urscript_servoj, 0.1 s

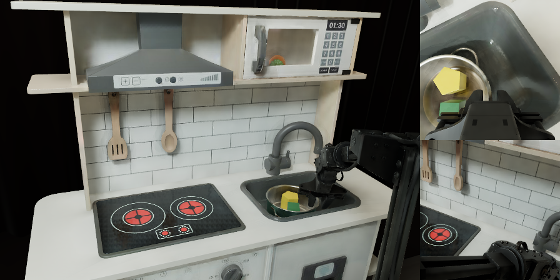R joints -28 6 23 -6 34 10, 319 -181 -12, 39 -25 -89, -56 -83 -1, 18. Camera -210 351 410, 84 -40 -37, -42 -91 4
servoj([-0.4918, 0.0998, 0.3964, -0.1031, 0.5862, 0.1709])
rq_move(163)

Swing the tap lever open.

servoj([-0.4936, 0.0593, 0.3437, -0.0835, 0.6709, 0.1456])
rq_move(160)
